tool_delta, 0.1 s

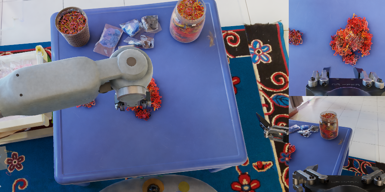R 338 804 222, -30 58 76, 93 1 36, 104. L -31 893 239, 0 100 0, 99 0 10, 51. Camera 994, 0 96 30, 100 0 0

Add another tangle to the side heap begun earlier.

L543513507500500495501
